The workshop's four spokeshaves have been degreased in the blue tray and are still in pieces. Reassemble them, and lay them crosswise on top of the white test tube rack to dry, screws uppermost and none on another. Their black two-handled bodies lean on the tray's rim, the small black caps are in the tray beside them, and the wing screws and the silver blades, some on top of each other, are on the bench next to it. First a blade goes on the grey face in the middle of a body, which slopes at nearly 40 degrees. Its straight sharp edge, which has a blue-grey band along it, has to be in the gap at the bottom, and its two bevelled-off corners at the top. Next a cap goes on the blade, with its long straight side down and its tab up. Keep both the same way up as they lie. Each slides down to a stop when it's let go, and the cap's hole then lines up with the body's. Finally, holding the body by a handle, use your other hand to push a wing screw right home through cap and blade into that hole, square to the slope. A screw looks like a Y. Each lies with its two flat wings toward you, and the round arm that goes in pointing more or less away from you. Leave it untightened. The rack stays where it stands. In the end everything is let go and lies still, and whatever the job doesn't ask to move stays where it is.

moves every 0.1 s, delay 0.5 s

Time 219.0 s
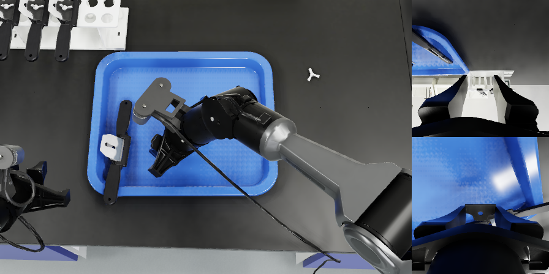C569 R480702324451586511451484414042 L431685309510568573401503511038

R476478498503490511500
R479478497501492511500
R480478496501493510500
R481478497500493510500
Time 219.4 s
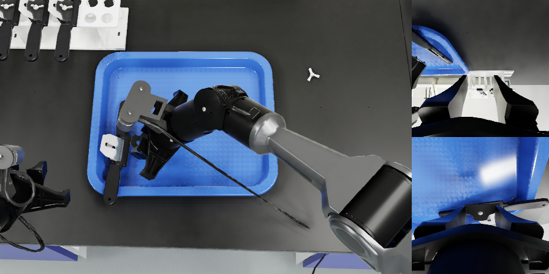C569 R471701324441580506471486405042 L431685309510568573401503511038

R481479497500493510500
R481479496500493510500
R483478496500494510500
R486476497499496509500
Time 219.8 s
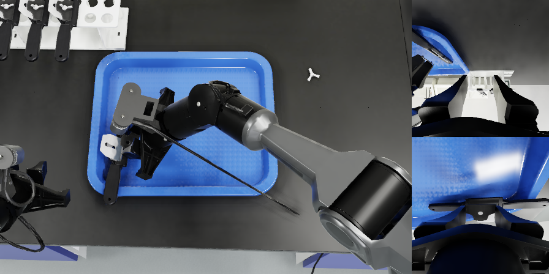C569 R467702324437578503480488403042 L431685309510568573401503511038

R488475498499498509500
R489474498498499508500
R490474498498500508500
R490475498497500507500
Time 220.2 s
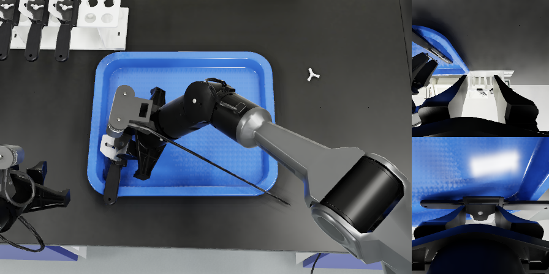C569 R464703324435576500488490401042 L431685309510568573401503511038

R492478499498500506500
R495483499499501505500
R498489500500501503500
R499493500
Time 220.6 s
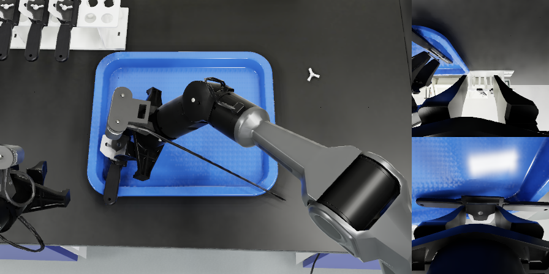C569 R463703324433574499492491401042 L431685309510568573401503511038

R501498500
hold
hold
hold
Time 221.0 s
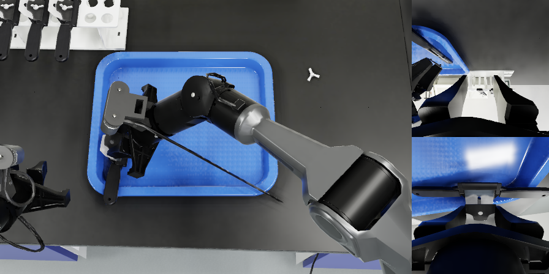C569 R460699323429571497492488401042 L431685309510568573401503511038

hold
hold
hold
hold
